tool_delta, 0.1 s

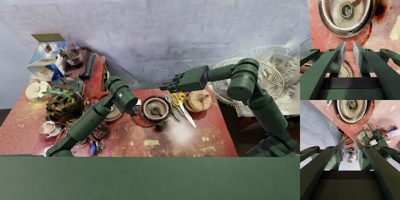R 67 539 415, -61 71 36, -51 0 -86, 22. L -80 725 375, 14 97 18, 18 16 -97, 20. Base. Head 0 58. Camera 811, 0 85 53, 100 0 0

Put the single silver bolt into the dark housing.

R500500500500500500499 L453520493494492465505 B500500500 E500499
